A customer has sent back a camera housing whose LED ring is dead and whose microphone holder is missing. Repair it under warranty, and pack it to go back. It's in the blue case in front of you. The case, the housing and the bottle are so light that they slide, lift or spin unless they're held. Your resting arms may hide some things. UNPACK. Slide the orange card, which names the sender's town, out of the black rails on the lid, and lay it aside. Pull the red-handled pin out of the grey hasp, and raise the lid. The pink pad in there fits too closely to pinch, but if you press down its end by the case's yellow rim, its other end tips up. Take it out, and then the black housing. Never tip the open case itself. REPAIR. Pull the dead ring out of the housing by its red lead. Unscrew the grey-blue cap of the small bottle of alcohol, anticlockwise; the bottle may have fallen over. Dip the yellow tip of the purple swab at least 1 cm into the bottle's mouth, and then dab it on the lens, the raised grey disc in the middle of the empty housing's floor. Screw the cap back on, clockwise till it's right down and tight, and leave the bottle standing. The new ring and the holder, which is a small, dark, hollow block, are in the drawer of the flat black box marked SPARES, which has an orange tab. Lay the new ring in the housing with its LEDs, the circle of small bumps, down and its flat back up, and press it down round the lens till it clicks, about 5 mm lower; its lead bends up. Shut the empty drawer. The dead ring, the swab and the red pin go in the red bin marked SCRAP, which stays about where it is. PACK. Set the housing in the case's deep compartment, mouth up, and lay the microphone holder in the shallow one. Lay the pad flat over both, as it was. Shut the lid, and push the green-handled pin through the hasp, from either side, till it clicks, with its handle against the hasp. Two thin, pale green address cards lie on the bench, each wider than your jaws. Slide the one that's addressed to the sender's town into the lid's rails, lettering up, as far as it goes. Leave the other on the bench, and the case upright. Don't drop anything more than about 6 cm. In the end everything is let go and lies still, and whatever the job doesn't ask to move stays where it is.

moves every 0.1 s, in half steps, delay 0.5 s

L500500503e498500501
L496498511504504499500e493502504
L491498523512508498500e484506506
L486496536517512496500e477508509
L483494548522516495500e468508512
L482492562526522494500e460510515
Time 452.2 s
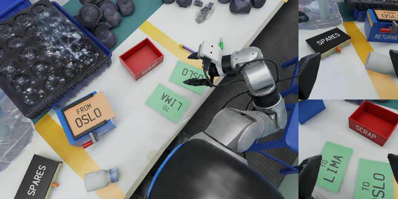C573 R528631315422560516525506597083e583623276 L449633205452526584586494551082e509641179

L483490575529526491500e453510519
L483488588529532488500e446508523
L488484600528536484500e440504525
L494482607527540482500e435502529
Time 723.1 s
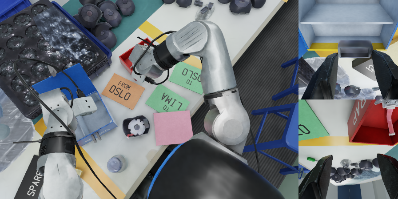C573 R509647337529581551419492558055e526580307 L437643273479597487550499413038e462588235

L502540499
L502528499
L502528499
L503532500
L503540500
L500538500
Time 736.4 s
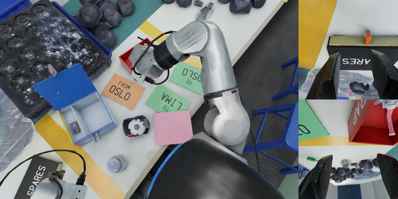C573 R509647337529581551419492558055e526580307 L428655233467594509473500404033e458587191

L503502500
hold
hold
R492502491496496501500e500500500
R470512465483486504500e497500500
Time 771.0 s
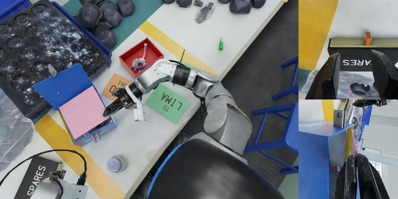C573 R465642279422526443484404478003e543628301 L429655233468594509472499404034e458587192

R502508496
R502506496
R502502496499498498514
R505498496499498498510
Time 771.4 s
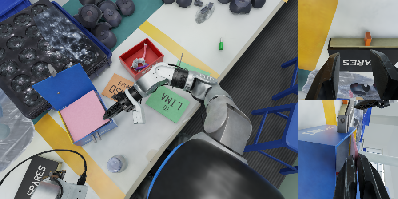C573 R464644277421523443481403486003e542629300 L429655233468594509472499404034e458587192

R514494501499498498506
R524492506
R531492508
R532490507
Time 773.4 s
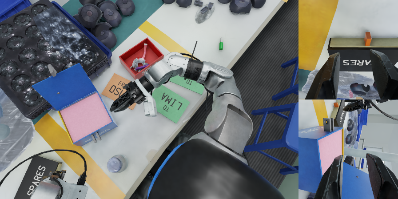C573 R473633281422524442480403487027e551623304 L429655233468594509472499404034e458587192

R498498507e498498501
R492496515495506497500e497498503
R482492528488514495500e494498502
R472490542481522493500e491500502
R463490558474530488500e487500503
R459492569467534483500e483500504
R460494579459538480500e480498504
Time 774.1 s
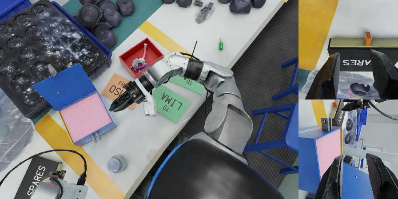C573 R473632281421523443480403487027e551623304 L429655233468594509472499404034e458587192

R460500586452540475500e477498504
R464508588447540472500e477498504
R470514586440538470500e474496504
R478520579433534468500e473494505
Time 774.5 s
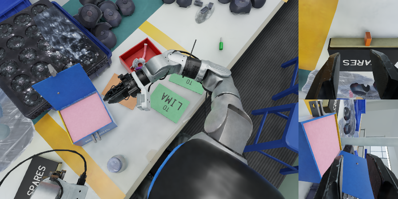C573 R468629289415521451475403501027e549623304 L429655233468594509472499404034e458587192

R483524570427528467500e471494503
R490526556423522468500e470492505
R494524542420518468500e471492503
R496518527419512472500e473492502
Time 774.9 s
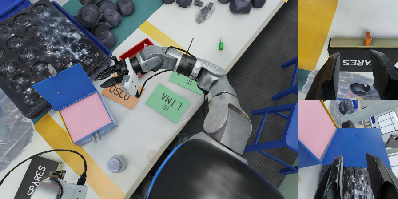C573 R460629305408523468465416540027e544622305 L429655233468594509472499404034e458587192

R496508511420506476500e473490502
R498498501422500482500e473490502
R499490493426496487500e476490502
R499484490431494493500e477490501
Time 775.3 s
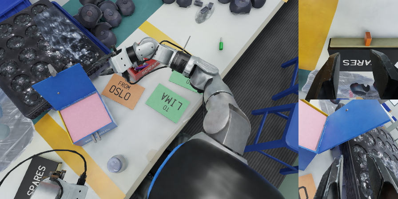C573 R458633316408527470460451577027e539621306 L429655233468594509472499404034e458587192

R501478489436494496500e480490501
R501474489446492498500e483490501
R499474490456492501500e484492500
R499480493469492500500e487492500
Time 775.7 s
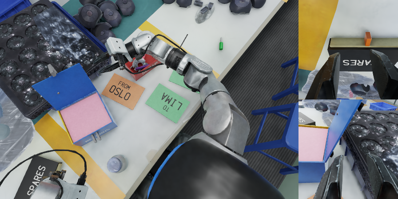C573 R457633317411520460459497591027e535619306 L429655233468594509472499404034e458587192

R500488494480494501500e492494499
R500494497493498501500e496496501
R499498496
R497500497
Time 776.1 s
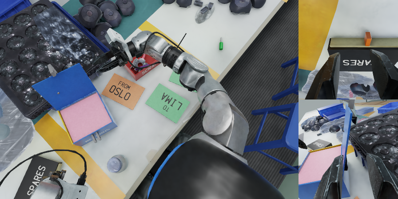C573 R457628315412505452455529585027e532618306 L429655233468594509472499404034e458587192

hold
hold
hold
hold
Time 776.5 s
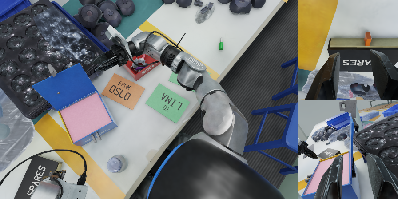C573 R457626315413499451454536581027e531618306 L429655233468594509472499404034e458587192

hold
hold
hold
hold
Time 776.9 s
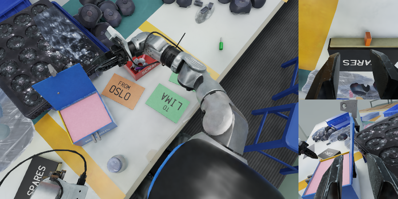C573 R457627314413499450454536581027e531618306 L429655233468594509472499404034e458587192

R489500493
R478500487
R472498482
R473500481
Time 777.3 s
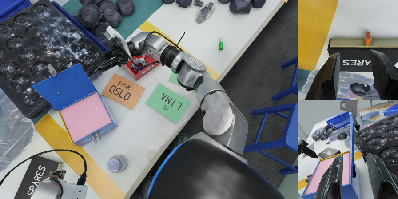C573 R457627314413500450454536581027e531618306 L429655233468594509472499404034e458587192

R473502481
R472502479
R470500481
R478502487
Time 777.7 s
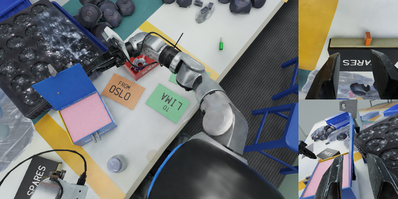C573 R455626313413500451454535581027e529618306 L429655233468594509472499404034e458587192

R487502490
R493502495500500500492
R495500494500498500492
R498500494500498500485
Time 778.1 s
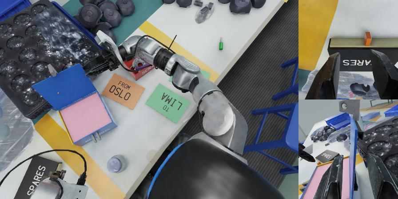C573 R450626310413500451454535581027e526618305 L429655233468594509472499404034e458587192

R499500496500498500487
R499500493500498500490
R500500494500498500493
R499500496
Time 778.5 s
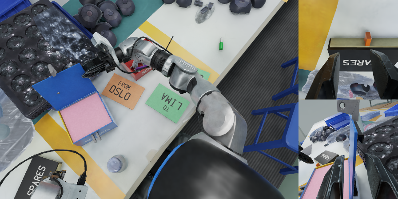C573 R448627309413500451454535582022e525618304 L429655233468594509472499404034e458587192

hold
hold
hold
R507498489511500507498
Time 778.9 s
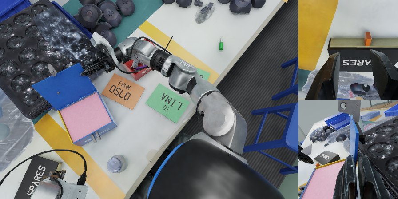C573 R448626309413500450454535581003e524618304 L429655233468594509472499404034e458587192

R512494480524500513498
R509494479522500513498
R509492477526498515498
R512492474531500518498
R510494481526500515498
R512494480526500515498
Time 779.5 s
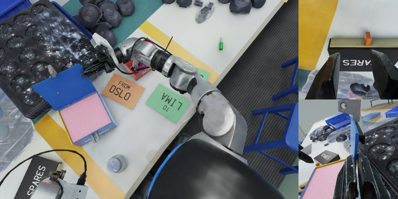C573 R449626307413500451453529583003e526619304 L429655233468594509472499404034e458587192

R513498478530500517498
R511498482524500516498
R512498480527500516498
R515500477531500518498
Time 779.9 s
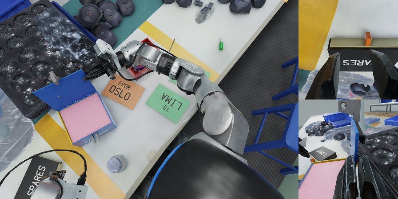C573 R450625303413500451451511586003e531621304 L429655233468594509472499404034e458587192

R511500482523500515498
R511502482526500515498
R513506478530502517498
R511504482523502515498
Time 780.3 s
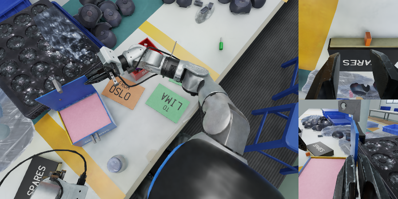C573 R452625300413500450450496587003e534623304 L429655233468594509472499404034e458587192

R511506482526500515498
R513510481530500517498
R511506485526500515498
R513508484526502515498
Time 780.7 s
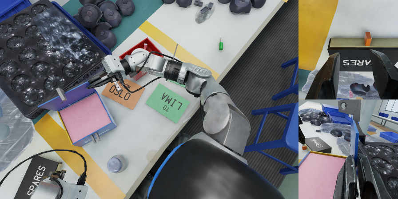C573 R454626296413500450452475584003e537624304 L429655233468594509472499404034e458587192

R513514481528502518498
R511510485523502515498
R510512487526500515498
R513516484530502517498
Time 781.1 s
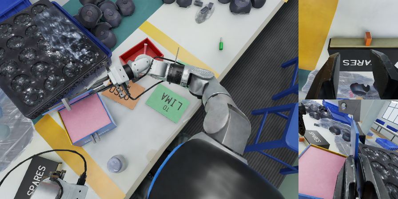C573 R456627293413500450455457578003e540626303 L429655233468594509472499404034e458587192

R511512488523502515498
R511516488524502513498
R510518487528500518498
R509516489523500515498
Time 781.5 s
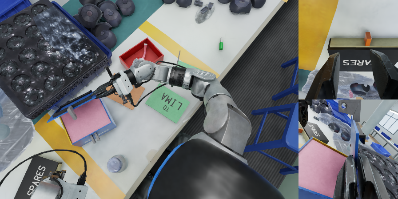C573 R458629290413500450459443571003e541627302 L429655233468594509472499404034e458587192

R511518491526502515498
R512520490530502517498
R509516492522502513498
R508518494523500515498
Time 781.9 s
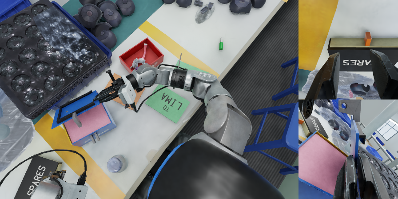C573 R459631287413500451465430562003e542628301 L429655233468594509472499404034e458587192

R508522494527502516498
R506518495523502515498
R507518496523502515498
R506520498523502515498
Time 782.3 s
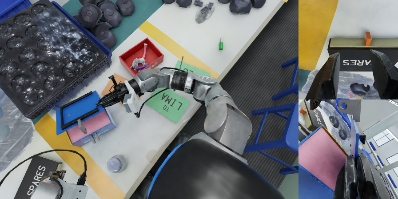C573 R461635284413500451473416547003e543630299 L429655233468594509472499404034e458587192

R506518498523502515498
R506510500512502508498
R504504502
R503500503498502501514
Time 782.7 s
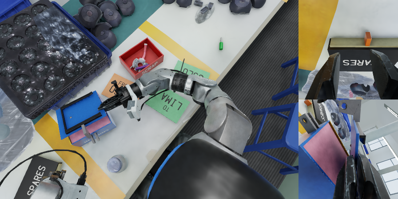C573 R462639283413500450480408534003e543631298 L429655233468594509472499404034e458587192

R501500502498502501514
R501498502498502501509
R503498503
hold
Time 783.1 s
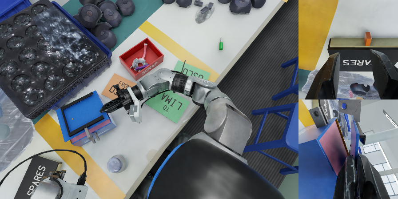C573 R462641282413501451485404525003e543632297 L429655233468594509472499404034e458587192

hold
R507498505
R511500507
R515498508
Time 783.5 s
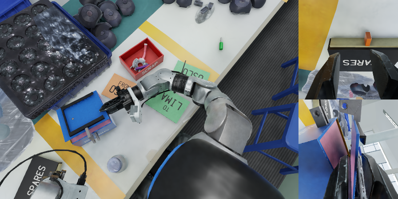C573 R462641282413501451485404525015e543632297 L429655233468594509472499404034e458587192

R514498507
R514498507
R512498505
R511498507
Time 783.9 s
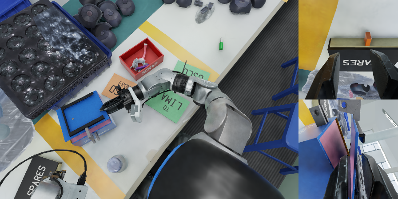C573 R463641283413500452486404525015e544632297 L429655233468594509472499404034e458587192

R510496505
R511498507
R511500507
R511498507
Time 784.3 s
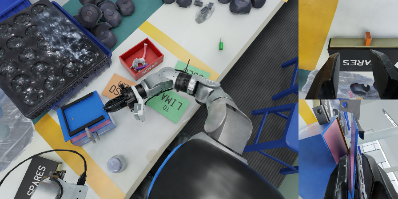C573 R465642284413500451486404525015e545632298 L429655233468594509472499404034e458587192

R509500508
R509500508
R511500507
R511500507
